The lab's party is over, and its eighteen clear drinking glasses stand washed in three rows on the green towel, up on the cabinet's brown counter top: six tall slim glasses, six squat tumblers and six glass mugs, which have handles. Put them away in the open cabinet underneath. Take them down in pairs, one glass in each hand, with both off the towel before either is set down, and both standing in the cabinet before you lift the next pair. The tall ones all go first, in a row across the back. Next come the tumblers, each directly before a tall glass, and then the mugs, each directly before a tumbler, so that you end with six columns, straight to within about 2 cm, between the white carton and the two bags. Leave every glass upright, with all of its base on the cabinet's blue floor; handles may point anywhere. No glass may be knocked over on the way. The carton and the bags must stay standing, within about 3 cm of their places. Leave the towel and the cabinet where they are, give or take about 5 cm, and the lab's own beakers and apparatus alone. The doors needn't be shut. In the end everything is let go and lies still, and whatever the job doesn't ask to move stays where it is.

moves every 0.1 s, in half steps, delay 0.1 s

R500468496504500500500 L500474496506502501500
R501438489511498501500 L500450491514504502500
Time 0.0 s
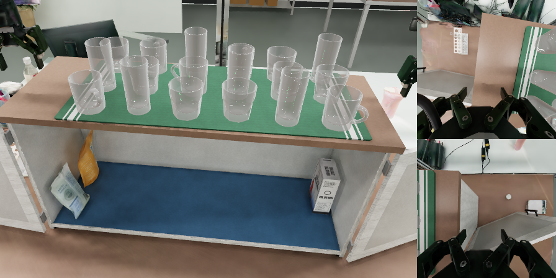C538 R633605429501599512600500496088e631556304 L384597441506600502600494504087e369555323

R499394482518496499500 L499414482523506504500
R500364471522496499500 L500386476531508503500
R494346460522494499500 L506370468535510505500
R488344455522492499500 L513368462537512506500
R465354451522490499500 L531380457535514505500
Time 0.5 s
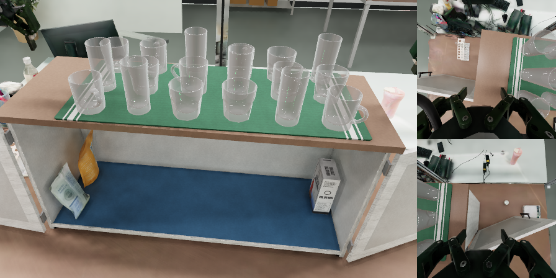C538 R633585428501597523600500497088e631555299 L384581439506599516600493501087e370553315

R443366452522490501500 L545394455534514507500
R424400454517490501500 L556422455528514506500
R414426456513492501500 L559446459522514506500
R414448458511494501500 L558462460519512506500
R439468470506496501500 L538480475513508506500
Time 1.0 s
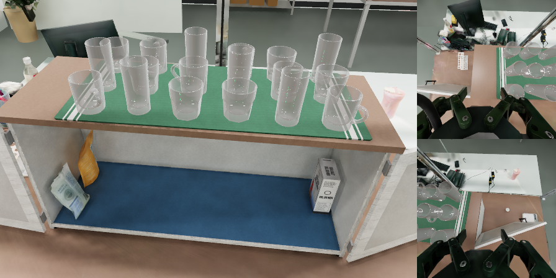C538 R622564421499593536600500504088e630553291 L394562431508594533600495492087e371551303

R439478470 L540486474510508507500
R435484468504498500500 L546490472510508507500
R420484463504498500500 L558486469511508505500
R438486467 L545490474509504504500
R437486465505500498500 L546490472509504504500
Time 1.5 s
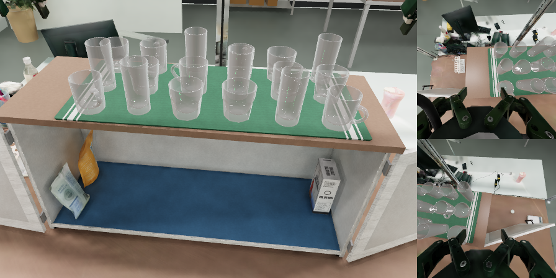C538 R608560417496592539600501508088e628553288 L405559426509593536599496485087e372551299

R437486465505500498500 L548490471511504505500
R427488462508498497500 L559488468511504505500
R446490469506500496500 L545492474509502504500
R443490470508500497500 L546490472509502504500
R439490470508500497500 L547490473511502505500
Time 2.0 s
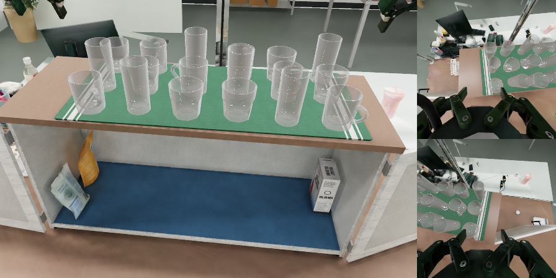C538 R595557413494591540599502511088e627553286 L415557422511592538598497480087e372551296

R429490468511500496500 L558488469511504505500
R447492476509502495500 L542492475509502504500
R444490474509500495500 L545490474509502504500
R439488474510500498500 L547488473510502502500
R427486471510500498500 L557486471512504503500
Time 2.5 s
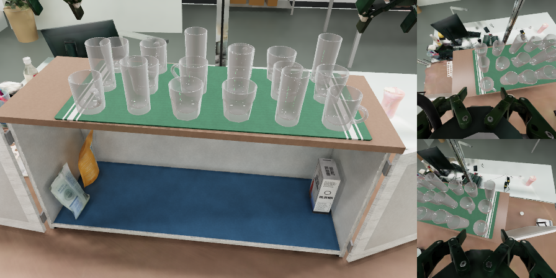C538 R580556408492590542599502514088e625553285 L427555417513591540597497475087e373552294

R446486478510500498500 L543488478510502502500
R445484477511500496500 L544488476510502502500
R444480479510500498500 L546486477510502502500
R437480478512500499500 L548486476511504501500
R442480482510500498500 L543486478511502501500
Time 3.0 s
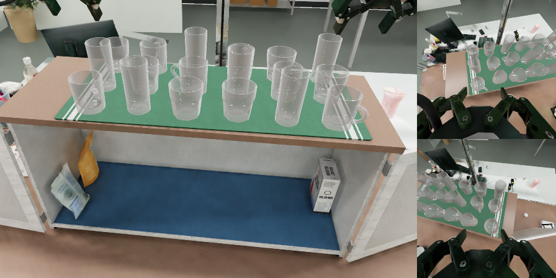C538 R567555403491589544599502517088e624553284 L437554412516589542595497470087e374552293

R451482486510502498500 L535486481510502502500
R459482492509502500500 L527486484510500502500
R466484498507502499500 L523488488510500502500
R471484502507502499500 L519488491508498502500
R473486505507502499500 L514488493508498502500
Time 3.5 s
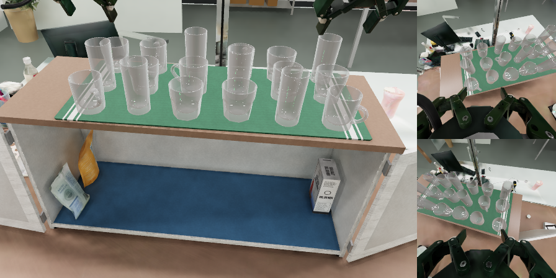C538 R559553399490588547598501519088e623553283 L445553409518588544594498466087e375552292

R475488506 L511488494508498502500
R475488506 L511488496508498502500
R475488506 L511488496508498502500
R475488506504502500500 L511488494508498502500
R481488507 L506488496505496502500
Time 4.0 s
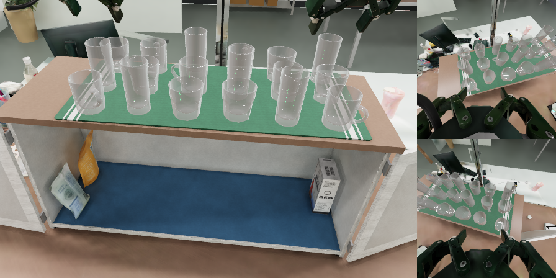C538 R555553398490587548598501519088e622553284 L448553407519588544594498465087e375552292

R488490508 L503488499505496502500
R494490508 L498488499505496502500
R496490509 L497488501505496502500
R496490509 L497490501505496502500
R497492507 L497490501505496502500
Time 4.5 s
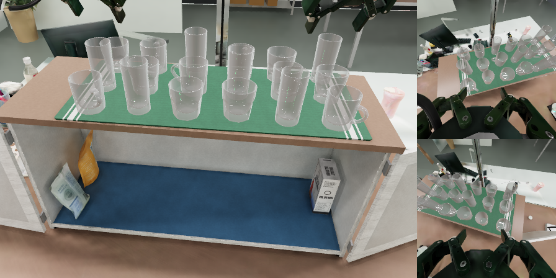C538 R554552398490587548598501519088e622553285 L449552407518587545594498465087e375552292

R495494506 L500490500
R497496503 L500494500
hold
hold
hold
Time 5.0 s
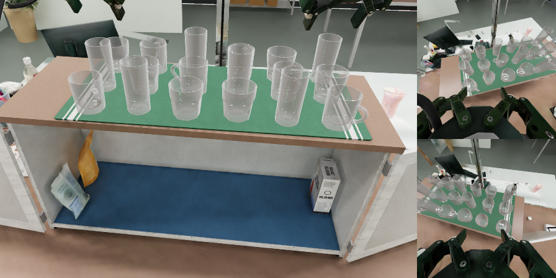C538 R553551399491586549598500518088e622554286 L449551407517587547594500466087e375552292

hold
R502502496
R502502496
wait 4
L499500502501500498500e501500494
L501500507506498496500e500502485
L500500515512496492500e502504468
L496502523518494490500e504508447
L490506526525492489500e511512428
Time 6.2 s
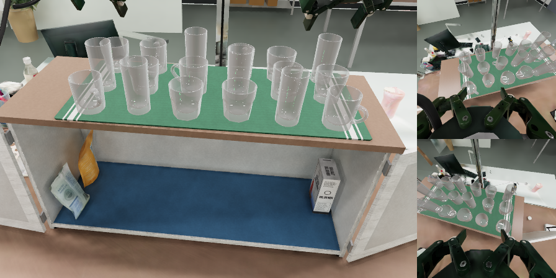C538 R553551399491587549598500518088e621554286 L450550410519584551594499467087e375552290

L485510528528490486500e519518410
L476516529533488485500e529524399
L461522533535484485500e541532391
L444526536538480489500e552538392
L429530536537478491500e563544397
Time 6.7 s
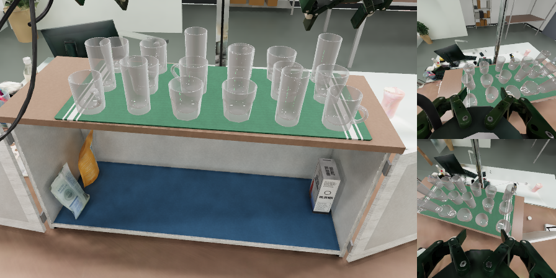C538 R553551399491587549598500518088e621554286 L448549419521569569596498473087e378555279

L419530533537478495500e567548405
L412530528535478496500e569550417
L413526522531480499500e567548431
L424520513524484500500e558542445
L443512505517488501500e546534462
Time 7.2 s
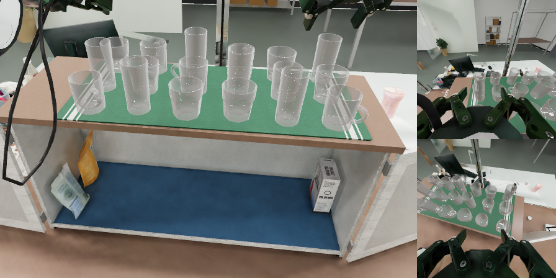C538 R553551399491587549598500518088e621554286 L435554427513550586599499486087e387561266

L463504499510494502500e531524475
L482500496
L491496496
L495496498
L496496500
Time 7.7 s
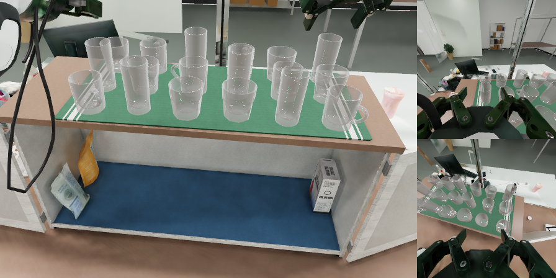C538 R553551399491587549598500518088e621554286 L430556427509545589600501490087e391564262

L496496500
L496498500
hold
hold
R498496499504500502500e502500492
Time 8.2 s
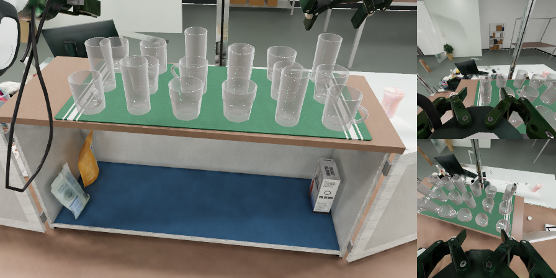C538 R553551399491587549598500518088e621554286 L429555427509545589599501490087e392564261

R493482497508498506500e500500480
R482460492515498511500e498500462
R467440490525496518500e492502441
R452428485532496521500e478506422
R439428483538498522500e464512406
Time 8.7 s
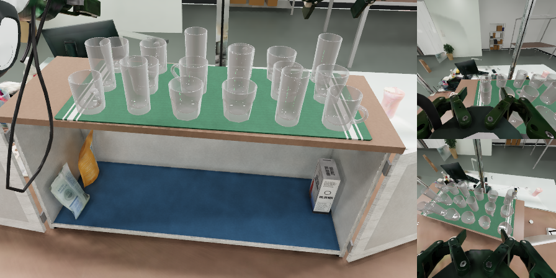C538 R550544397486582556598503519088e620554282 L429555427509545589599500490087e393565261

R429440487542498519500e442520396
R419464500544502515500e419532397
R415492523544504509500e396542406
R419524551543508502500e377554424
R431554578539512496500e362564446
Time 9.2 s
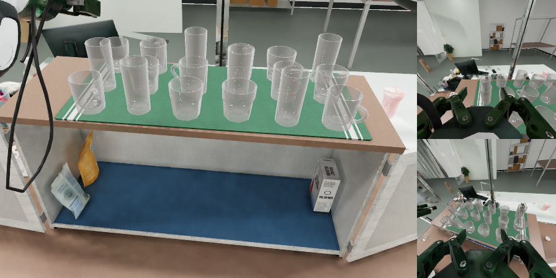C538 R531533395476563574597510523088e610557269 L429555427509545589599500490087e393565261

R451578603535516492500e358570468
R473588617530518492500e364572489
R494586618526518492500e379570504
R509568605523514493500e401560510
R516538576520510496500e430546508
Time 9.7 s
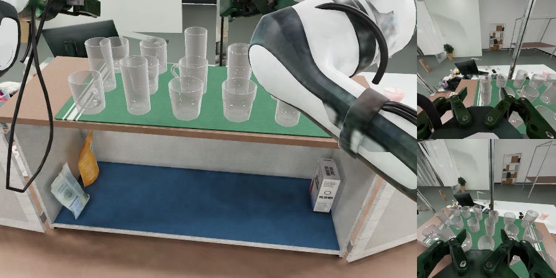C538 R519552412485551585599502516088e589567265 L429555427509545589599500490087e393565261

R515506544513506500500e457530502
R511482520510502502500
R507470510509498504500
R506470507508498506500
R506470507508498506500
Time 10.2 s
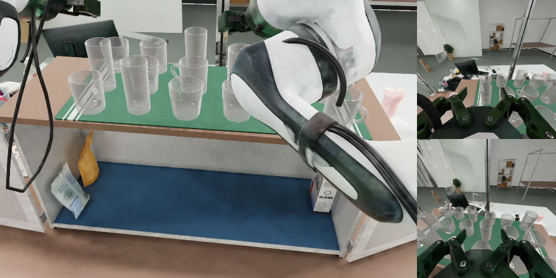C538 R520558418491548587599498511088e582571266 L429555427509545589599500490087e393565261

R506470507506498505500
R510476507507498503500
R508482506
R505492502
hold
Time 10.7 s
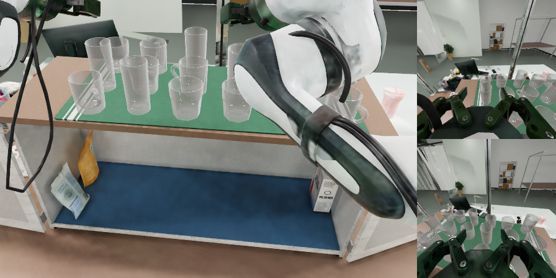C538 R521554419488545588599500513088e582572266 L429555427509545589599500490087e393565261

R502504501
R502504501
hold
hold
hold
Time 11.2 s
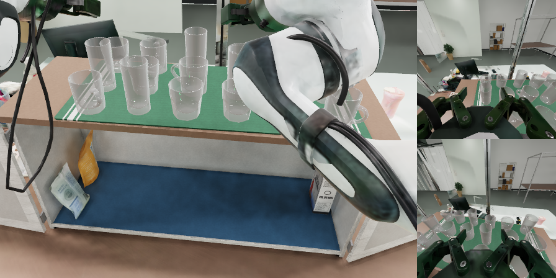C538 R521555419489544589599500512088e581573266 L429555427509545589599500490087e393565261

hold
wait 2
R495522515 L502522514
R495544531 L502544529
R492566547 L505566546
R489580557 L507580561
